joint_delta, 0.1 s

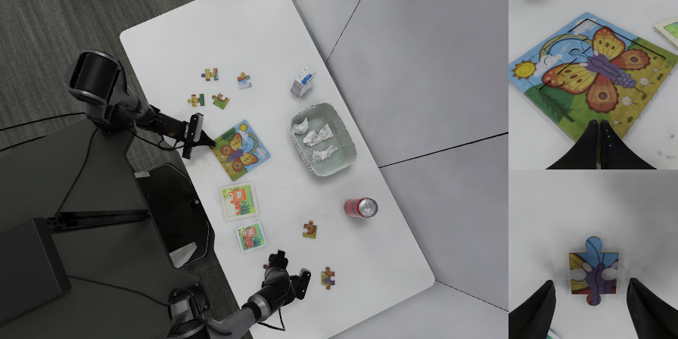R joints -4 97 -44 -2 41 38, 257 -326 32, 1 0 -100, -65 -76 0, 56. L joints -36 106 -11 0 -50 1, 236 114 26, 59 -49 -64, -64 -77 0, 0. Camera 275 -124 1032, 5 10 -99, 91 -40 1

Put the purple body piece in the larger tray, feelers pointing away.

R491536502501470493501 L498507507503523500500
